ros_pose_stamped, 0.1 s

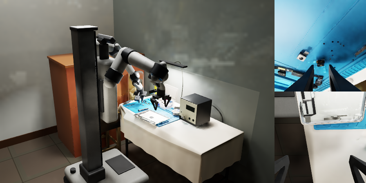R 309 -182 145, 1 -1 -100, 100 0 1, 89. L 431 218 22, 15 13 -98, -62 79 1, 22. Camera -731 -1366 832, 54 77 -34, 81 -58 0
right_pose: {position: {x: 0.3094, y: -0.1815, z: 0.1452}, orientation: {x: 0.709, y: 0.706, z: -0.001, w: 0.007}}
right_gripper: {position: 0.0893}
left_pose: {position: {x: 0.4307, y: 0.2176, z: 0.0221}, orientation: {x: -0.325, y: 0.940, z: 0.036, w: 0.095}}
left_gripper: {position: 0.0219}

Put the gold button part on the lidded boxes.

right_gripper: {position: 0.0891}
left_pose: {position: {x: 0.4315, y: 0.2170, z: 0.0175}, orientation: {x: -0.324, y: 0.940, z: 0.033, w: 0.100}}
left_gripper: {position: 0.0221}
